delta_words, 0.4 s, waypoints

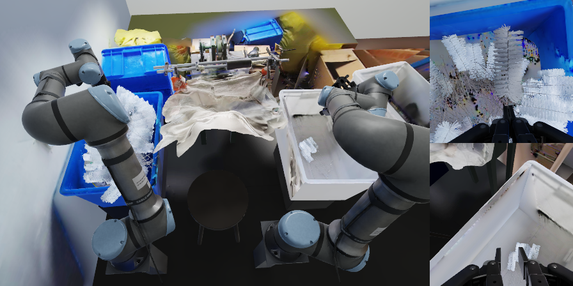R 509 839 734, -30 90 33, 73 -1 68, 27. L -539 861 827, 0 100 0, 9 0 100, 3. Camera 994, -1 83 55, 100 1 0

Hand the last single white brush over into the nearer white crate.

R left 182 up 119 away 29 tipaway 2 ccw 11 tipleft 2 close 1 L tipaway 0 close 3
